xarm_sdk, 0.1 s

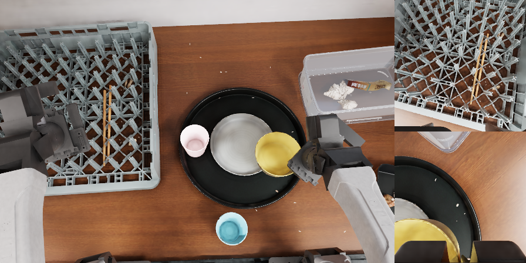R 239 -219 90, 33 -10 -94, -68 -71 -16, 3. L 272 310 218, 50 16 -85, 26 -96 -3, 73. Camera 37 17 902, 36 1 -93, -3 -100 -2
right.set_servo_cartesian([239.5, -219.2, 89.6, -170.1, -17.4, -46.8])
right.set_gripper_position(34)
left.set_servo_cartesian([271.5, 310.4, 217.9, -178.2, -31.5, 14.4])
left.set_gripper_position(835)

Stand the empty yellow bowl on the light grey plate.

right.set_servo_cartesian([272.9, -193.9, 98.2, -167.5, -19.3, -43.5])
right.set_gripper_position(0)
left.set_servo_cartesian([278.9, 307.2, 216.7, -179.9, -33.1, 14.4])
left.set_gripper_position(850)
